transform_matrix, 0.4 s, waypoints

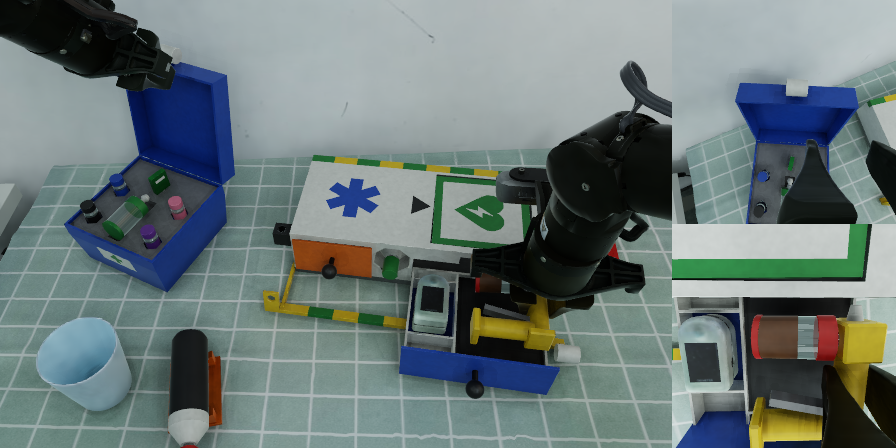R 327 -158 74, 16 -5 -99, -17 -98 2, 20. L 502 229 245, 60 -24 -76, -42 -91 -4, 41. Camera 10 22 557, 66 3 -75, 0 -100 -4
right matrix: 0.972 -0.175 0.157 0.327 -0.169 -0.984 -0.050 -0.158 0.163 0.022 -0.986 0.074; gripper: 0.020
left matrix: 0.684 -0.419 0.597 0.502 -0.344 -0.907 -0.243 0.229 0.643 -0.039 -0.765 0.245; gripper: 0.041

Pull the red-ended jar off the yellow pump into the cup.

right matrix: 0.960 0.127 0.251 0.335 0.091 -0.984 0.150 -0.099 0.266 -0.121 -0.956 0.153; gripper: 0.000
left matrix: 0.622 -0.383 0.683 0.381 -0.477 -0.877 -0.058 0.197 0.621 -0.290 -0.728 0.233; gripper: 0.042
